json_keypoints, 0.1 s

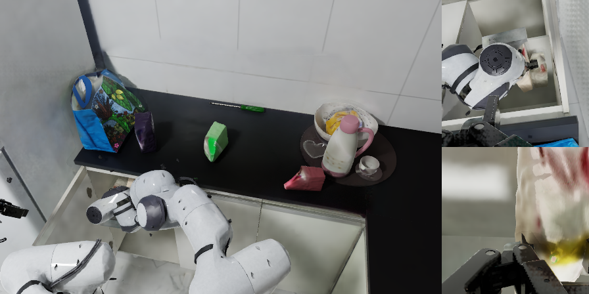R 616 290 -290, 77 -9 -63, 9 100 -2, 38. L 206 451 166, 44 -17 -88, 34 94 -1, 88. Camera -384 -193 1058, 70 5 -71, 6 -100 0
{"right": {"points": [523.4, 300.0, -214.3, 613.0, 260.8, -289.6, 618.4, 318.3, -291.0]}, "left": {"points": [152.9, 471.0, 271.9, 224.2, 501.8, 165.7, 187.7, 400.4, 166.4]}}

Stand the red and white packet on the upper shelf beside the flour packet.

{"right": {"points": [523.8, 308.6, -217.7, 616.0, 288.7, -292.6, 617.7, 309.0, -293.1]}, "left": {"points": [152.8, 471.0, 271.9, 224.0, 501.9, 165.7, 187.5, 400.5, 166.3]}}
